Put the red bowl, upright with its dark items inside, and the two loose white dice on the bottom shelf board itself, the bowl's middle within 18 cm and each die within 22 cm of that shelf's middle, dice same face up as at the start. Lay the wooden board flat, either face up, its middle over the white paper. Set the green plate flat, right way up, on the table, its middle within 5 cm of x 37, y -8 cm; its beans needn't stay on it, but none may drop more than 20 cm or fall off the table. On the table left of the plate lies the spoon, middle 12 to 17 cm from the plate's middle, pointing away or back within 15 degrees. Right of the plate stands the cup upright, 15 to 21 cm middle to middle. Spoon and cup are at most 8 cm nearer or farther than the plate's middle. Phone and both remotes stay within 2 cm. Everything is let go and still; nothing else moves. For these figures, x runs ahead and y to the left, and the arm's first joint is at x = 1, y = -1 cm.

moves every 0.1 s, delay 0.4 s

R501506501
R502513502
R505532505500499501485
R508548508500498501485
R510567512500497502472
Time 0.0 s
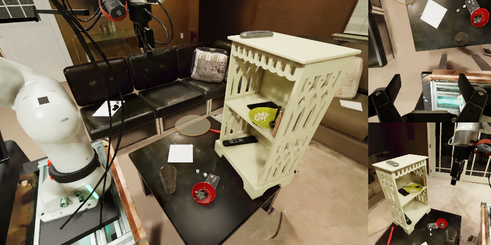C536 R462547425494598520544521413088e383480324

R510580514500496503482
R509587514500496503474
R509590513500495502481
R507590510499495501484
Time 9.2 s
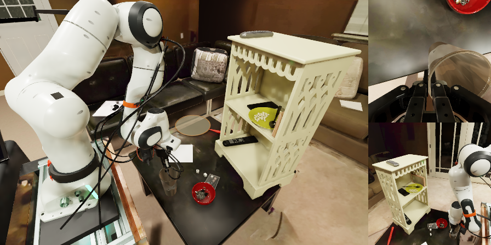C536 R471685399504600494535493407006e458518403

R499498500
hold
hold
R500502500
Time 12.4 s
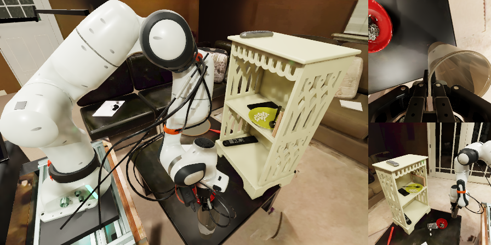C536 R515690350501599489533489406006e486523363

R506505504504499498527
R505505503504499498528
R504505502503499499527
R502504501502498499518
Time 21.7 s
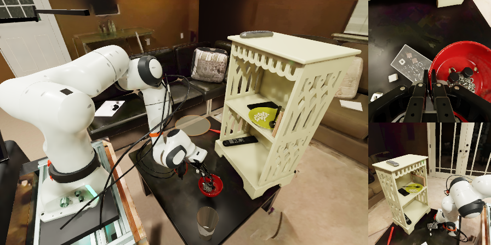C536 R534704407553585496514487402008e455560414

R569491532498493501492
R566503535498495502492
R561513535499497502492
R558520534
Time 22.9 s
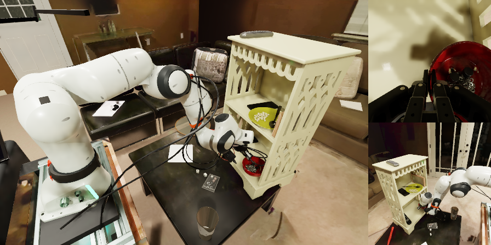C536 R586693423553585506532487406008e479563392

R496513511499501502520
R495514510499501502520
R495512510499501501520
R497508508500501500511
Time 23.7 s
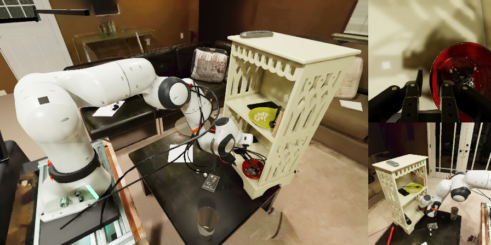C536 R586699426552585506533487407028e478571391

R500498498
R500499498
R499500498
R499500498
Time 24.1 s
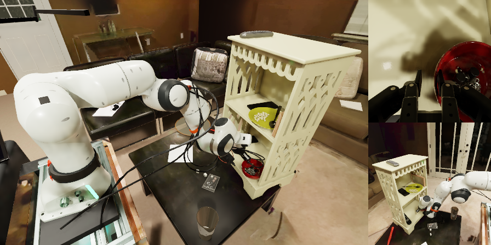C536 R586700427552585506532487406027e477572391

R498500498
R498500499
R498500499
R497496498
R496491498500500499500
R494483498501500497500
R491475498502499496500
R491474498502499496500
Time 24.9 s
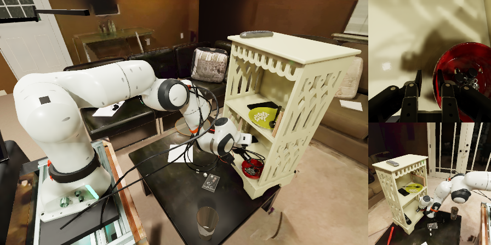C536 R586700426552585506532487406027e477572392

R490476497502500497500
R486480495
R481483494
R469482490
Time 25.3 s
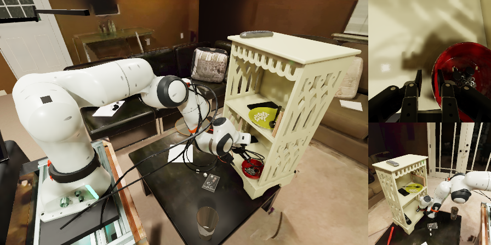C536 R586697426554584506532486406027e476570394

R459480486
R445477481
R434475478
R429479482501503503500
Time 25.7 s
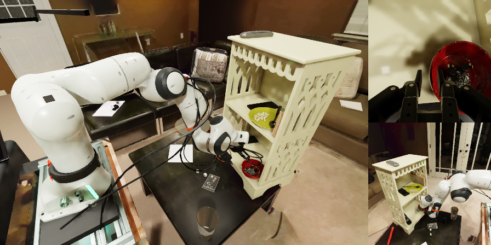C536 R582693425556582507531486406027e474564398

R428484488502506505500
R427493500503512507500
R425501510504516509500
R421509518505518510506
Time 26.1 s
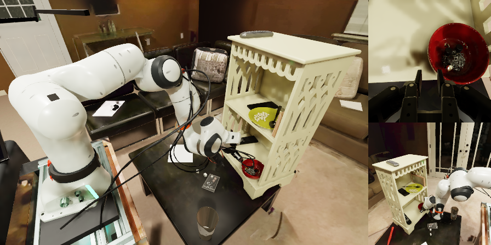C536 R568690419557582507531486406027e469557404

R419514520505520512506
R419516520505521513507
R421516519505522513500
R427516518505521513500
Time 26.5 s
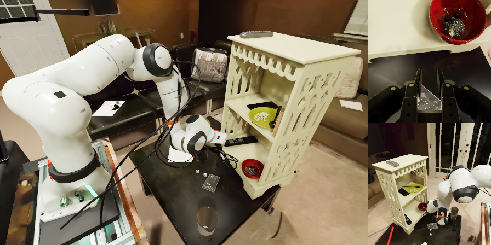C536 R549692420552585501517491402029e460551412

R432517518505520512500
R446523514505516510500
R459530511504513509500
R478536506503509506500
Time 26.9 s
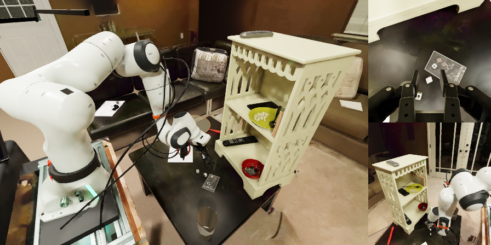C536 R526699426542590495496496400036e449549418

R494543504502506504500
R503540505502503502500
R505535506502502502500
R505524507
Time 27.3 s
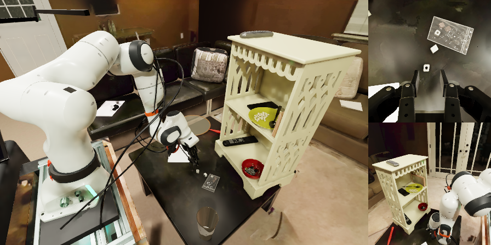C536 R513704429534594492482499402036e443550421

R503515509
R502508509
R501505509
R500505508
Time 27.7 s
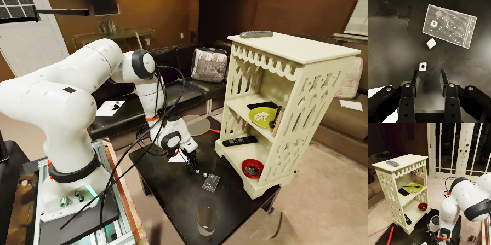C536 R512713428533594491478498402036e444558421

R499505507
R499505505
R499504503
R499503502
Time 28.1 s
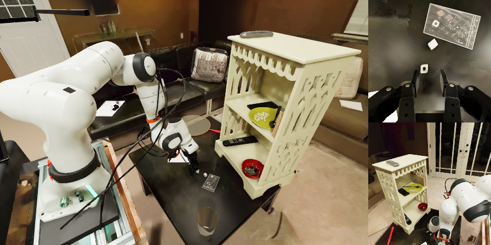C536 R513715429533594491478499403036e445560420

R499501501
hold
hold
hold
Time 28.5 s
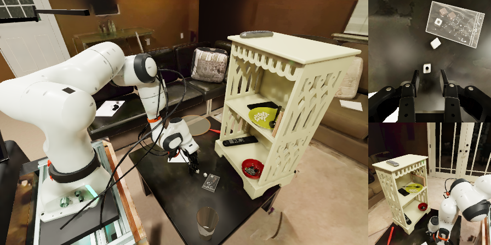C536 R513716430531595492476500403036e445560420

hold
hold
R502506499
R504512499
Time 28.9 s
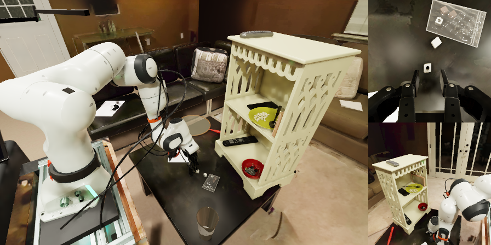C536 R513717430531595492477500403036e446561419

R508522498
R510529498
R510530498
R510528499
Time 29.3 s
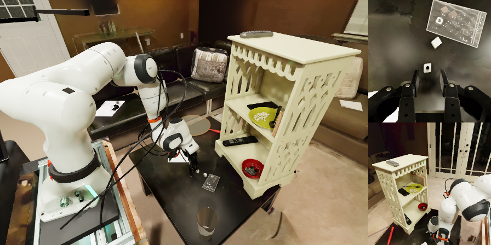C536 R513717430531595492478500403036e446561419

R508519501
R506511502
R505505503
R504502503
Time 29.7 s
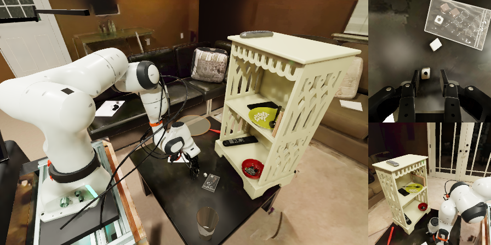C536 R515724429531595492477499403036e447567418

R503501501500499499464
R503501500499500499464
R503501499499500499467
R502501499499500499476
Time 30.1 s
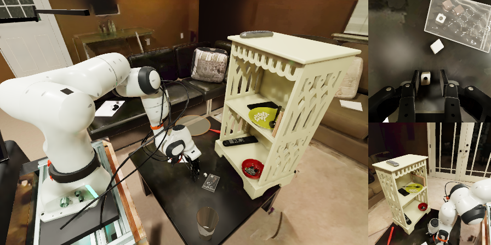C536 R516727429531595493477500403036e448571417

R500501500500500499485
R499501500500500500486
R499496500500501500486
R498491500500501500486
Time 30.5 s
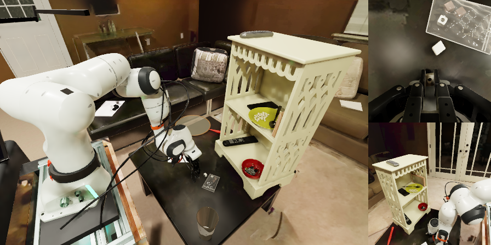C536 R517727430531595493478500402015e448571417

R498482500
R498473500
R498470499
R496469498
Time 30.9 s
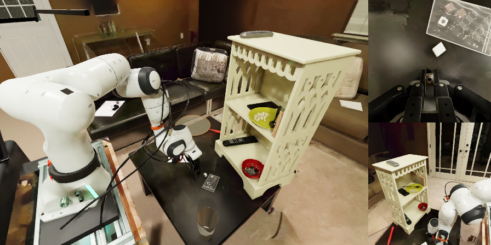C536 R517727430531595493478500402014e448571416

R495475497
R494481496
R493485496
R493488496
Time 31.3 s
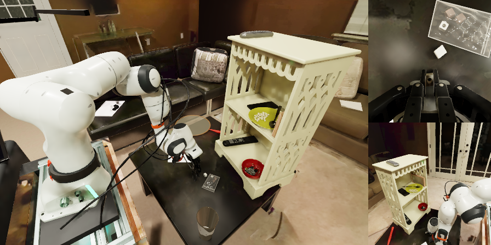C536 R518723430532595493478500403014e448569417

R493488497
R494489498
R496492498
R498495498
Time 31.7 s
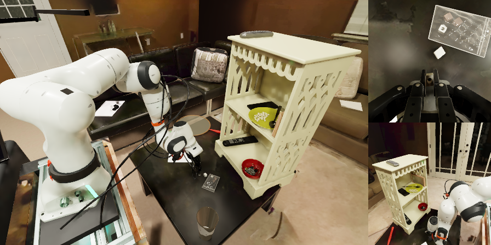C536 R518721430531595493477500403014e448566418

hold
hold
R500503501
R501503501
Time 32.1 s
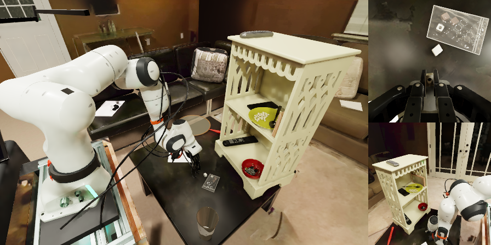C536 R517718430531595492477499403014e448563418

R502503502
R502503501
R503503501
R502503501
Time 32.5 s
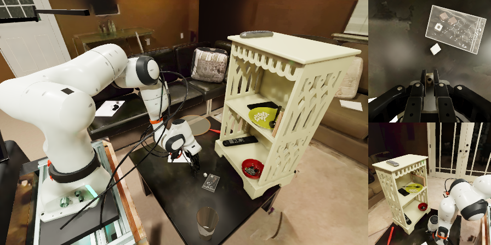C536 R516718429531595492478499402014e448562418

R502503501
R502502502
R502502502
R501502502
R501502501
R500502500
R500502499
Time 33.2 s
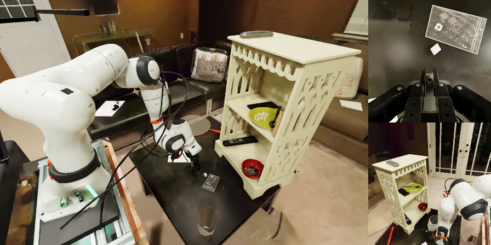C536 R516718429531595492478499403014e448562418

hold
hold
hold
hold
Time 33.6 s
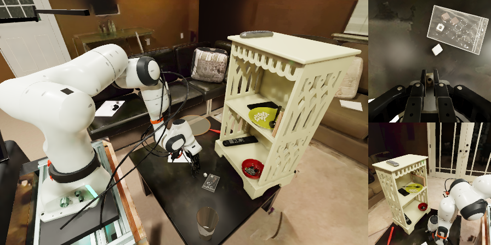C536 R516718430531595493478500402014e448562418

hold
R504496501500498499490
R508493501500496498490
R519484503500489497490
R528476505500484496490
R539466506500478495490
R546457507500474495490
